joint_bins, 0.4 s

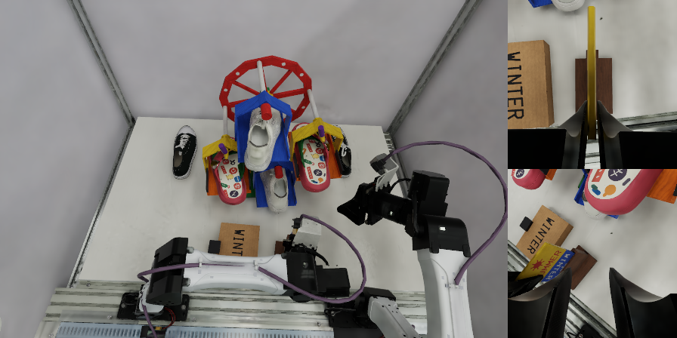R joints -6 52 66 -57 -42 -11, 219 -216 281, 60 62 -51, 54 -78 -31, 39. L joints -89 113 102 -71 -51 -76, 124 -87 173, 78 -7 -62, -12 -99 -3, 6. Camera -127 33 931, 57 0 -82, 3 -100 3

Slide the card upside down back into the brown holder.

128 128 128 128 128 128 116 128 127 119 137 129 128 0
